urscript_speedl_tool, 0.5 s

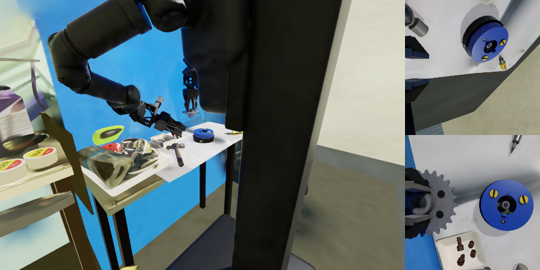R -71 240 1108, 0 100 0, -82 0 -57, 34. L -104 286 835, 85 50 17, 51 -71 -48, 29. Camera 393, 0 35 94, 100 0 0

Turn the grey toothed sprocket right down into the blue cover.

speedl(in_tool([0.041, 0.021, 0.025, -0.05, 0.01, 0.15]), a=5) # right
rq_move(255) # right
speedl(in_tool([0.000, 0.000, 0.000, 0.00, 0.00, 0.00]), a=5) # left
rq_move(185) # left
